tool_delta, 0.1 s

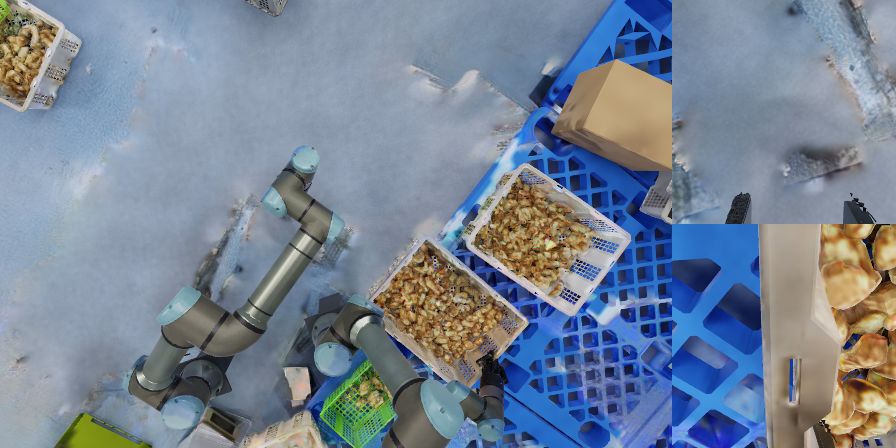R 580 1434 -665, 34 87 35, -75 2 66, 16. L -125 1403 -100, -20 90 -39, -72 13 68, 49. Camera 1749, 1 99 -13, 100 -1 0

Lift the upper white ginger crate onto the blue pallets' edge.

R499490499500500499484 L500500500500500500499
